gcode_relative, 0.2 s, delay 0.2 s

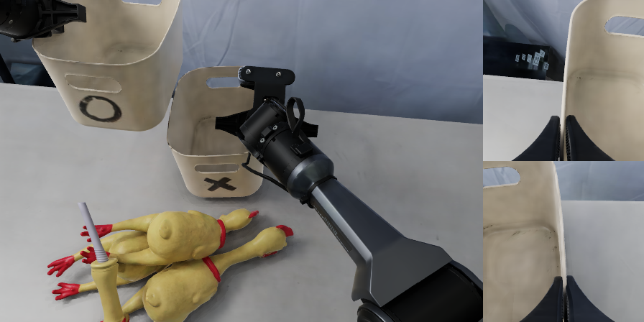R 544 -2 152, 71 4 -70, 3 -100 -2, 4. L 542 327 332, 73 0 -68, 5 -100 6, 3. Camera 71 -16 651, 61 8 -79, 12 -99 0

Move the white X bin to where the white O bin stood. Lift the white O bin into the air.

T1 G91 G1 X-2.6 Y6.5 Z-3.2 A0.4 B-0.3 C-0.3 S0.0
T2 G91 G1 X0.0 Y0.0 Z0.0 A0.0 B0.0 C0.0 S0.0
